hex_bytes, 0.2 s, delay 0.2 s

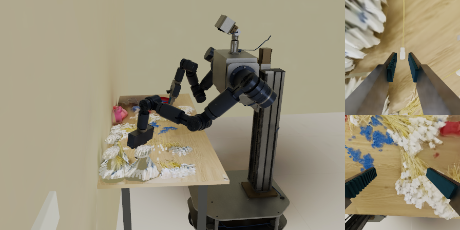R -17 727 2217, -31 95 -4, -11 1 99, 92. L -186 822 1610, -16 98 11, 57 0 82, 22. Camera 855, 0 34 94, 100 0 0

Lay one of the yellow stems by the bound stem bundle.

8008008008008008000147FF7FD833800800800C51
